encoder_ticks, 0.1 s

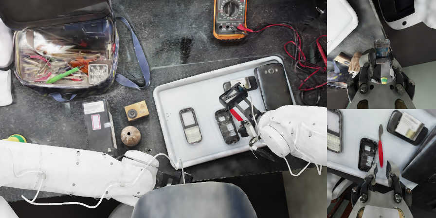R joints 62 -68 -87 -129 44 7 5, 338 -228 32, 26 17 -95, 53 -85 0, 24. L joints -27 -64 25 -132 6 -11 -65, 211 72 69, 0 -1 -100, -91 41 -1, 35. Camera 192 17 1148, 18 -2 -98, -11 -99 0
2751,1275,1055,575,2550,2125,2109,24,1745,1321,2334,542,2111,1923,1312,35

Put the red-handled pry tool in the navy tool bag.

2735,1277,1055,581,2548,2128,2098,24,1745,1321,2334,542,2111,1923,1312,29
